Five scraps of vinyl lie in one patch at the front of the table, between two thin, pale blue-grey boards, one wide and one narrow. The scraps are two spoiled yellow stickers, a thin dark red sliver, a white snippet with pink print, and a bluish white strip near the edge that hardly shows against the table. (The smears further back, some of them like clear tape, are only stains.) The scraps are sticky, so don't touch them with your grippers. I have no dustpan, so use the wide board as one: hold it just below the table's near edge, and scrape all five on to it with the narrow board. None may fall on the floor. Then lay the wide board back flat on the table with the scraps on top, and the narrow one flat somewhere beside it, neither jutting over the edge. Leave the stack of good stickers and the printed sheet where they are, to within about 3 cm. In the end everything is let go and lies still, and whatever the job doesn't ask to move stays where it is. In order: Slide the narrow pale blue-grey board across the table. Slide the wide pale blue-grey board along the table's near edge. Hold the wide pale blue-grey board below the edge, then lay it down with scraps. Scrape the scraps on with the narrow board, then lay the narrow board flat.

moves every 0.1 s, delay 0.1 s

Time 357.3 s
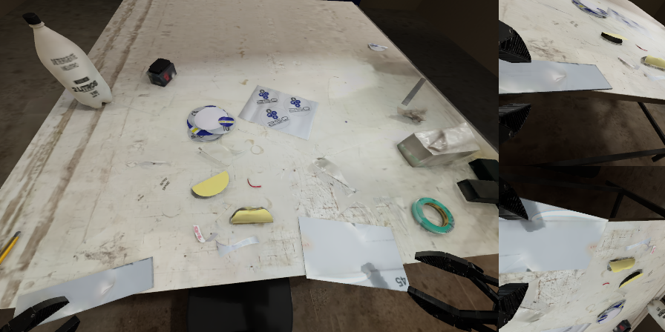C560 R595609248437559549503438578075e598552157 L411627231549553569519571432049e424557148

R509507495509501501500e501510507 L497499499507502501500
R508507495509500501500e503510509 L497500500507501501500
R508506495507500500500 L497499501507500501500
R508506498507500500500 L497499502507500501500e496502504
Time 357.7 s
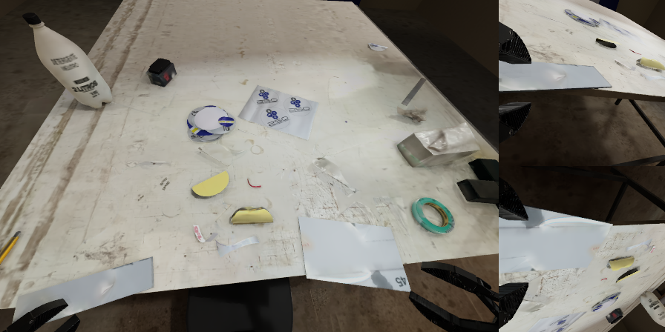C560 R598612245436553556504430571074e598556160 L411628230550547573517577439047e423561151

R509506497508500500500 L497499501507501501500e491494500
R510508497509500500500 L498499499505502502500
R509508497509500500500 L499500498505502501500
R510507495510499500500e538458500 L499499500507502501500e495497501
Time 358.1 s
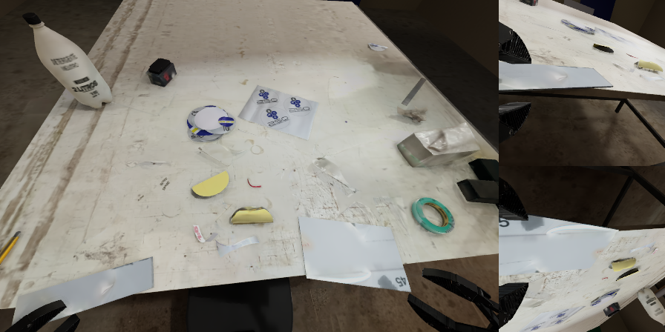C560 R600615243436548561505424565074e599559163 L410628230550541576515583446047e421561152

R511506490508498500500e534463500 L499499501505502501500
R513508486509498500500e527471503 L500499500504502501500
R515509485511498499500e520482504 L500500499505501501500
R515509486511498499500e512493506 L500499501507502501500e488486496
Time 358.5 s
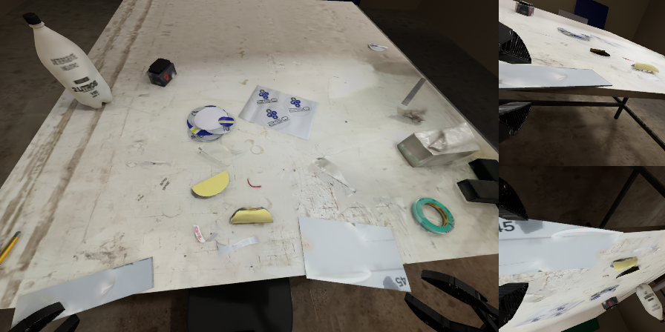C560 R602618242436543564504419559074e606552163 L409628229551536578513587452047e420560152

R515508487512498500500e509496506 L500499500507502501500e484481495
R514507490512498500500 L504503494504503501500
R509505493509498500500 L503502496503502500500
R505506497509498500460e514487505 L501501499505502500500e487490501
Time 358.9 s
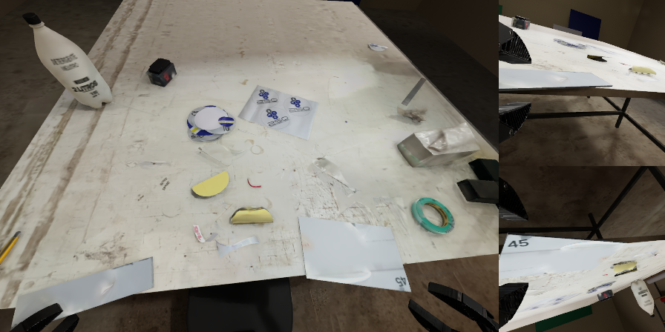C560 R607622237436535568503413549074e609550165 L409628229551530580511591460047e416556151

R504508497510499500460e514488507 L499501499508502501500e486489502
R503512491508498500468 L502503494507503501500
R503510494507499500486 L502503495506502501500
R500505504509500500500 L501501498507502501487
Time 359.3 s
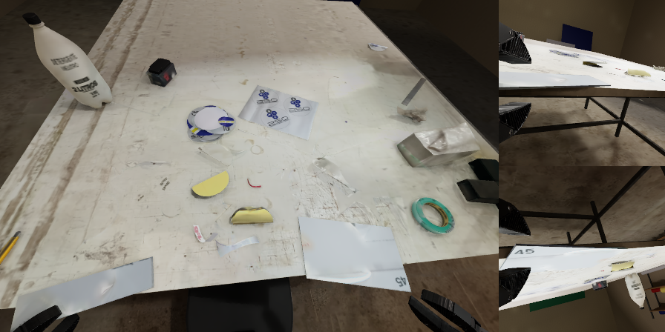C560 R609626235435527571502407537038e613548167 L409628229553522582508595470047e412554152

R497503510511500500500 L500501499508502501487
R496502511511500500500 L500501501508502501490
R496501510509500500500 L501502501507501501500
R497500509508500500500 L501501502506501502500
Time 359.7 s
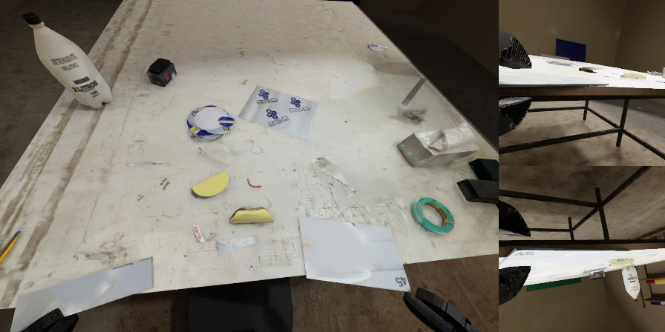C560 R608628237435518574501403524036e612551169 L409628228555514583506598480035e411555154

R497500509507500500500e503503505 L501500502505501501500
R497500508506500500500e504501505 L501500502505500501500
R497499506505500500500 L501500502504500501500
R498499506505500500500 L502500502504500501500e495498502
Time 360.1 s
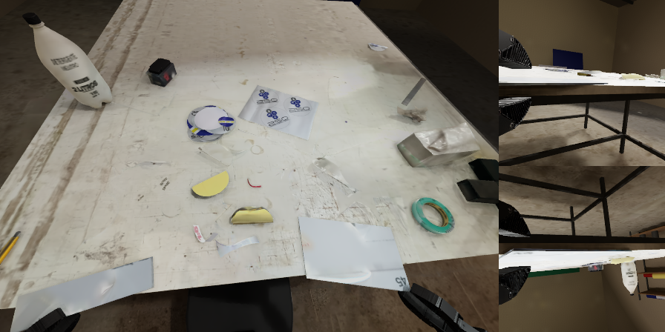C560 R607628239435512575500401516036e612553171 L409629229555509583503599487035e411557155

R498498507505500500500 L501500502504500501500e494497502
R499499507505500500500 L502501499503501500500
R499499507505500500500 L501500499503500500500
R499499506504501501500e504500504 L501500501
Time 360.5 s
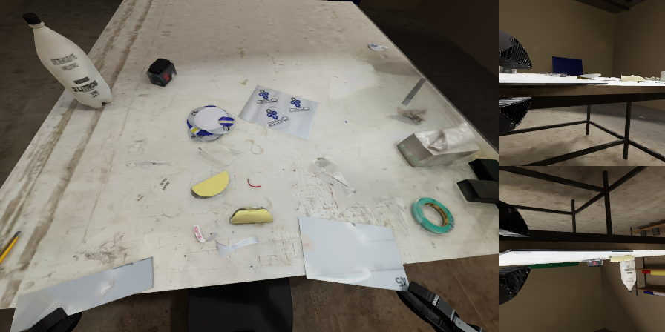C560 R606629241434508575499400510036e612555171 L409629229555505584502600492035e411557155

R499498505504501501500e504499504 L501500502502500501500
R498500503503499500500 L501500502503500501500
R498499505504500500500 L501499502504500500500e495499503
R499498508505500500500 L502500502503500500500e494499503
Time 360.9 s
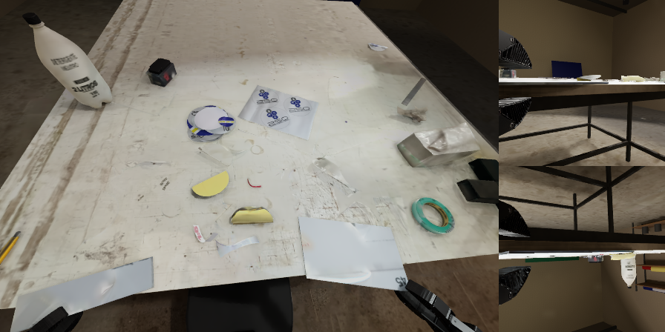C560 R605629242435505576499400505036e612556173 L409629230554503584501600496035e411558156

R498498507505500500500 L502501500502501501500
R498499507504500500500 L501500500503501501500
R499499505503500500500e503500504
R500498504e504498504
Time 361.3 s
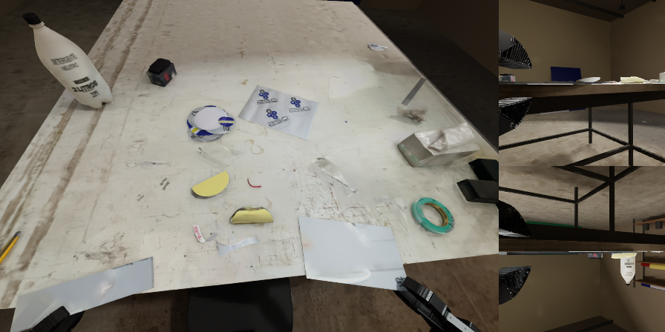C560 R604629244435501576499400500036e612557174 L410629230555500584500600500035e410558157

R500498502
R501498501
R501498502
R501498502
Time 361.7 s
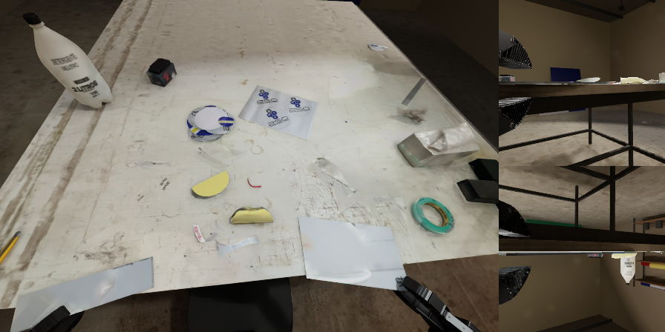C560 R604629244435501576499400500036e613557174 L410629230555500583500600500035e410558157

R501498502
R501498502
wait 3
R500500501500500500465 L500500500500500500465
R500500500500500500465 L500500500500500500465
R500500500500500500474 L500500500500500500474
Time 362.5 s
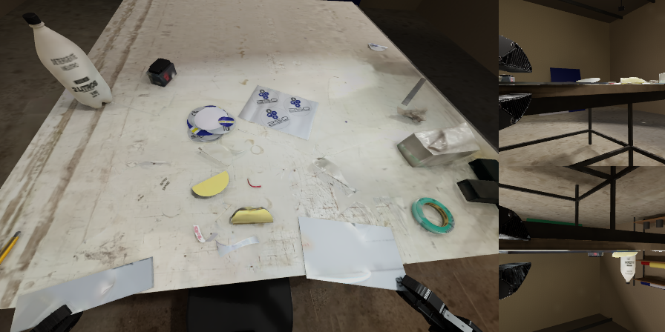C560 R605629244435500576499400499017e613557174 L410629230555500583500600501016e410558157

R500500500500500500492 L500500500500500500494
hold
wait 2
R500494498 L501492500496500499498
R500487497 L501483501492500498498
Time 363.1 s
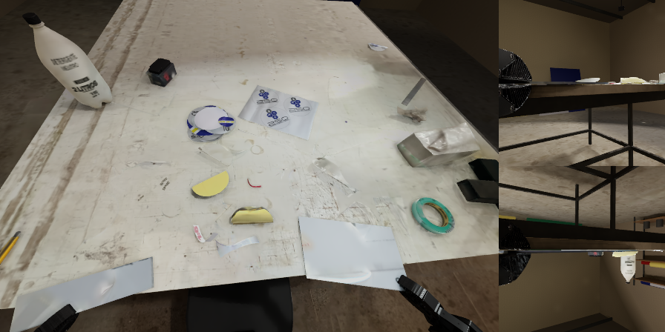C560 R605628244435500576499400499003e613556174 L410628231555500583500600499003e410557156

R496480494 L504472505488500497498
R492477492500499501498 L508467510485501496498
R491483492 L508473509490502497498
R493490494 L507484507494501498498e496484495
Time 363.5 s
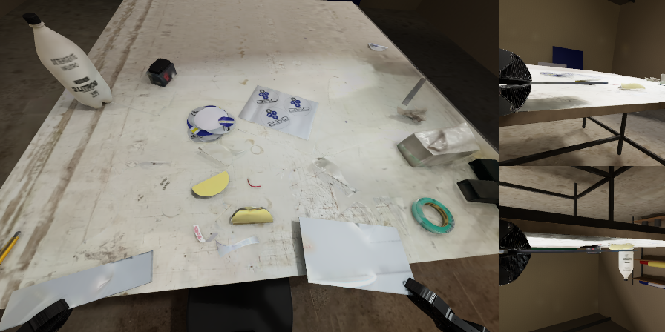C560 R603621243434500575499400499003e613551169 L412619234556512582505598482003e409548151

R494493496500499500498e503489496 L507490507495501499498e496488497
R494493496e505489497 L507490506495502499498
R492494495 L506489507495501499498
R492494495 L507489508495501499498
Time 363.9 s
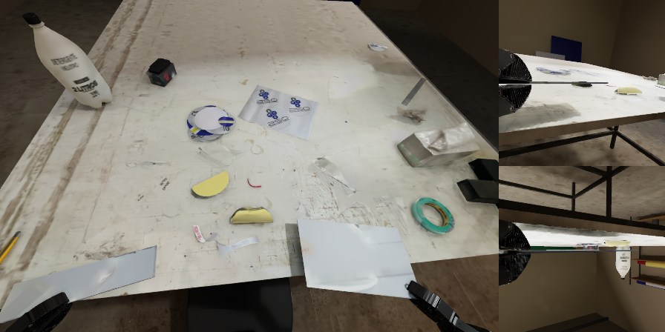C560 R600619241433501574498400499003e614547167 L415614237557517580506597475003e408543149

R494493496501499501498 L507489508495501499498
R497495497 L504493504497501499498
R496496497 L504494504497501499498
R494494497 L506492506495501499498
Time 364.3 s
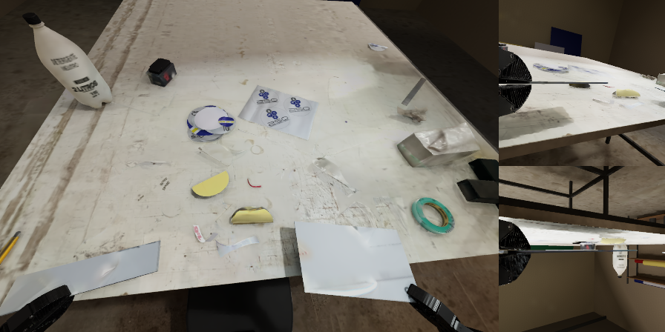C560 R598617240432500573499400499003e613545166 L417611240558521579508595469003e407541149

R493494496 L507490508495501499498
R494493496500499501498e502490497 L507490508495501499498
R494493496e503490498 L508490507495501499498
R493494496 L507490507495501499498
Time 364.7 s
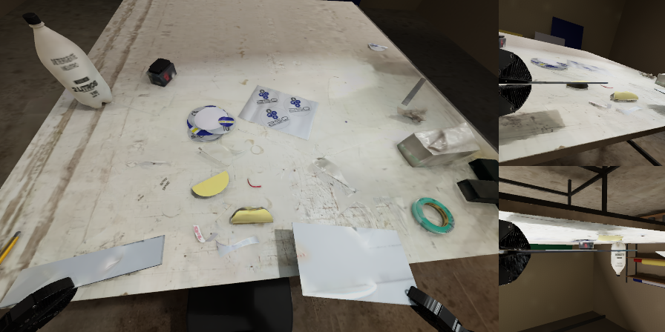C560 R596615239432500573499400499003e613542164 L420608244559525577509592462003e405538149

R492494496500499500498 L507490507495501498498
R495495497 L505493505497501499498
R496495497 L506494505496501500498
R495495497 L506492507495501499498
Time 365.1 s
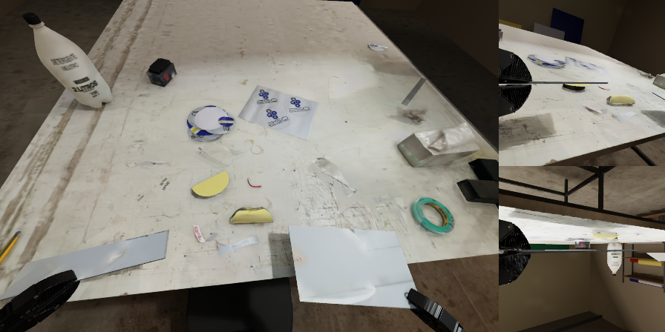C560 R594613238430500572499400499003e613540163 L422605247560529574510590457003e403534150

R494494496500499501498 L508490508495502499498
R494493496 L507491507495501499498
R493493496 L508490507495501499498
R493493496500499500498 L508491507495501499498
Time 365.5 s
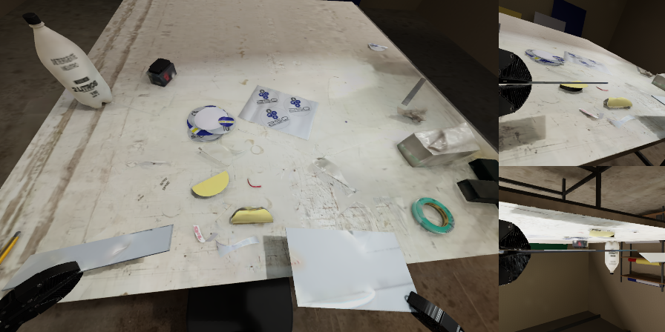C560 R592611237430500571499400499003e613538162 L425601250561533572511586451003e400529151

R494493496e502490498 L508490508495502499498
R496495498 L505494505496501499498
R494496496 L505494505496501499498
R493495496500499501498 L507493506495501499498
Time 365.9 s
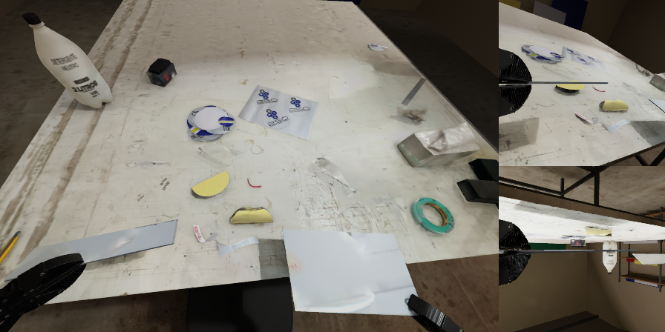C560 R590609236429500570498400499003e613535161 L427598253563536569512583445003e397525153

R493494496 L509490509495502499498
R494494496 L509491508495502499498
R494494496500499500498 L508491508495501499498
R493495496 L508491508495501499498
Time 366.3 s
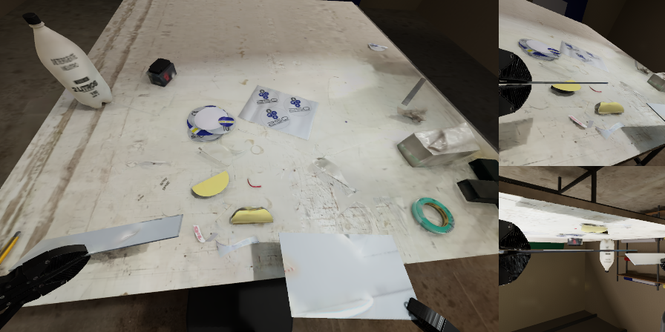C560 R587607235428500569499400499003e612533159 L430595257564540565513578439003e394521156

R493494496 L508491508495502499498
R496496497 L506495505497501499498
R495499496 L506498506497501499498
R493501495500499500498 L508499508496501499498
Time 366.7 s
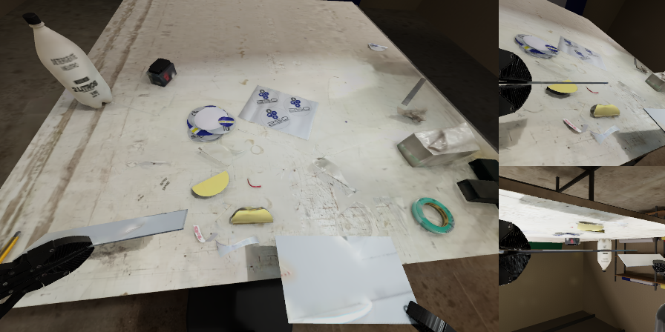C560 R585606233428500569499400499003e611531158 L432592260566543562513575435003e391518158

R490501494 L510498510495501499498
R490500495 L510498510495501499498
R490500494 L511498511495501499498
R491501494e500497499 L511498511495501500498
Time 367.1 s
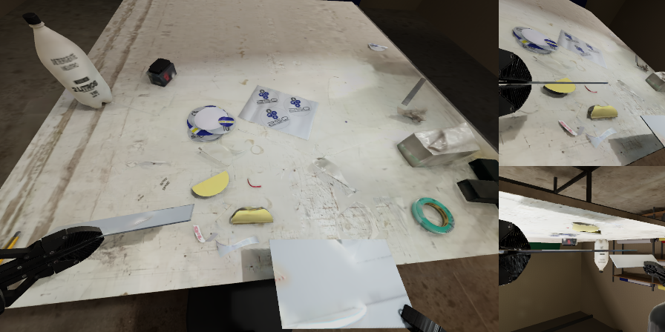C560 R582606232427500568498400499003e610531157 L435592265567546559514570430003e388517162

R491501494500499501498e501497500 L510497510496502500498
R490502493 L510498510496502499498
R490502494 L510501510496501499498e494506510
R490503495 L511502510496501499498e494506510
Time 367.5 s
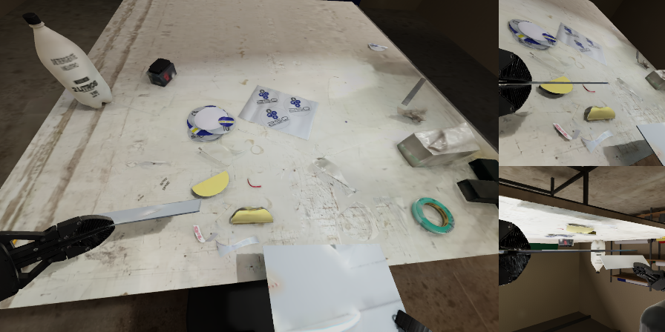C560 R578607229426501567498400499003e610531157 L439592269568549555513565425003e385517166

R490503495 L511501511496501499498
R490503495 L511501511496501499498
R490503495 L510500512497501499498
R490503495e500500500 L510500512497501499498
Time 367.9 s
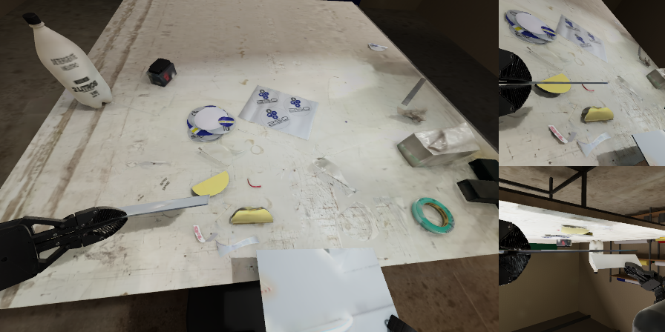C560 R575609227426500567499400499003e608531155 L443593274568552552514560421003e383519171

R492503495e501499501 L509500510497501500498
R492503494499499501498 L509500509497501500498
R491504494 L509500510497501499498
R491504494 L510501511496501499498
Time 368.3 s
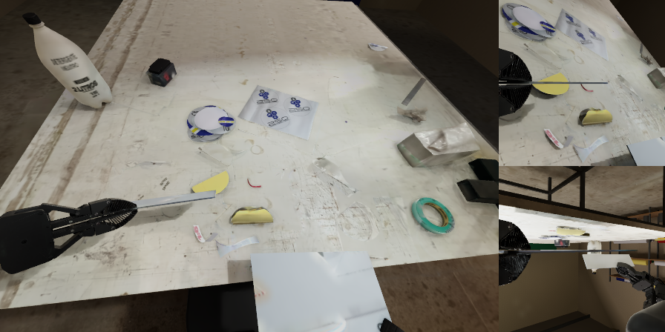C560 R572610226426500567499400499003e608531155 L446594278569554549514556418003e380520177

R490503494 L510501512496501500498
R490503494 L510500512496502500498
R490503495501499501498 L510500511497502499498
R490504495 L509501512497501499498
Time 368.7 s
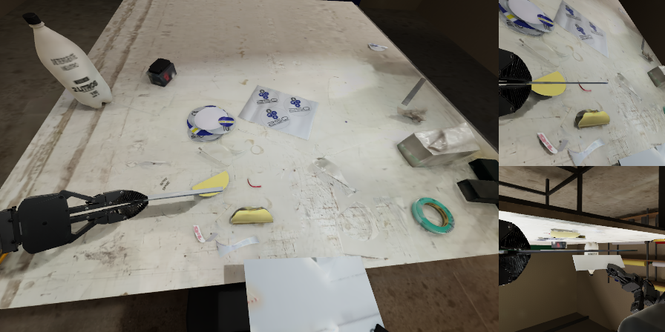C560 R568612223425501566499400499003e606532154 L450595282570556544513551415003e377521184

R492503496 L508501510497500499498
R492503495 L508501510497501500498
R492503495e501500500 L508501511496501500498
R491503495e501500501 L509500512496501499498
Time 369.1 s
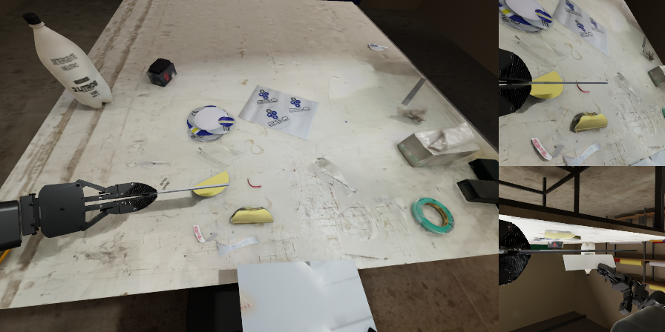C560 R565614222425500566499400498003e605534154 L453596287571557541513546412003e375522191

R490504493 L509501512496501499498
R490504493 L509501512496501500498
R490504494499500500498 L509501512497501500498
R491504495 L509501512497501499498
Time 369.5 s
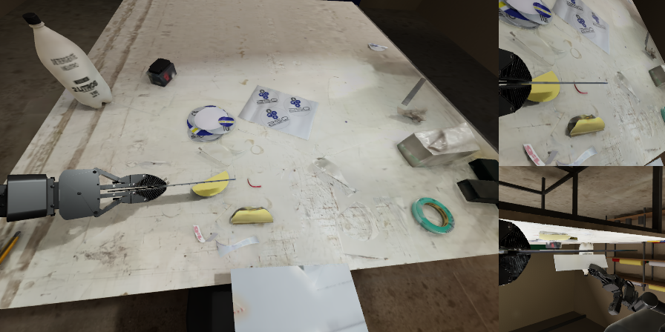C560 R561615219425500566499400499003e605534154 L457597291572559537513541410003e374522200

R492503495 L507501510497500499498
R491503495 L507501511497500500498
R491504495500499501498e501503501 L508501512496501500498
R490504495e502503502 L509500512496501499498
